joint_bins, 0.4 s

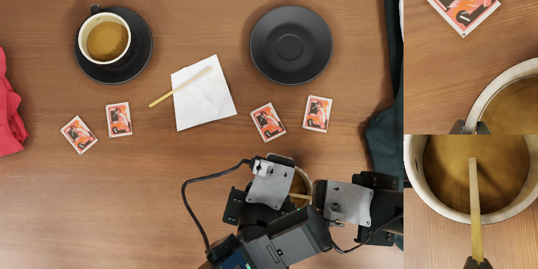R joints 5 80 43 -47 -27 -76, 218 -148 87, 4 46 -89, 99 -13 -2, 4. L joints -59 100 50 -16 -24 -39, 246 -29 59, 54 -12 -83, -24 -97 -2, 10. Camera 265 32 718, 10 7 -99, 1 -100 -6

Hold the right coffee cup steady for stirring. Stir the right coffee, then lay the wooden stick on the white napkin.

121 129 143 105 130 153 0 128 128 128 128 128 128 0
